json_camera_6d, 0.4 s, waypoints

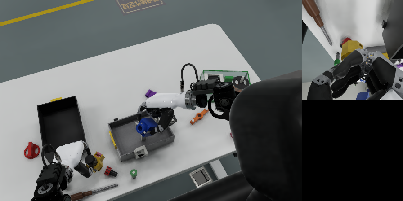R -15 81 916, -64 77 3, -72 -61 33, 40, tips -68 109 188, -75 172 205, -73 119 151, -92 124 140, -112 129 130. L -184 185 926, 60 28 75, -26 -82 51, 29, tips 49 112 185, 52 178 195, 53 126 143, 74 131 135, 94 134 126. Camera 968, 0 -56 -83
{"right": {"position": [-0.015, 0.081, 0.916], "rotation": [-0.269, -0.189, -0.945, -0.723, -0.609, 0.327], "gripper": 0.040, "thumb": [-0.068, 0.109, 0.188], "index": [-0.075, 0.172, 0.205], "middle": [-0.073, 0.119, 0.151], "ring": [-0.092, 0.124, 0.140], "little": [-0.112, 0.129, 0.130]}, "left": {"position": [-0.184, 0.185, 0.926], "rotation": [-0.755, 0.501, 0.423, -0.256, -0.819, 0.513], "gripper": 0.029, "thumb": [0.049, 0.112, 0.185], "index": [0.052, 0.178, 0.195], "middle": [0.053, 0.126, 0.143], "ring": [0.074, 0.131, 0.135], "little": [0.094, 0.134, 0.126]}}

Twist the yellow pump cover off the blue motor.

{"right": {"position": [-0.015, 0.082, 0.916], "rotation": [-0.270, -0.188, -0.944, -0.723, -0.609, 0.328], "gripper": 0.000, "thumb": [-0.068, 0.109, 0.188], "index": [-0.075, 0.172, 0.205], "middle": [-0.073, 0.119, 0.151], "ring": [-0.092, 0.124, 0.140], "little": [-0.112, 0.129, 0.130]}, "left": {"position": [-0.200, 0.197, 0.938], "rotation": [-0.825, 0.430, 0.368, -0.201, -0.830, 0.520], "gripper": 0.000, "thumb": [0.049, 0.112, 0.185], "index": [0.052, 0.178, 0.195], "middle": [0.053, 0.126, 0.143], "ring": [0.074, 0.131, 0.135], "little": [0.094, 0.134, 0.126]}}
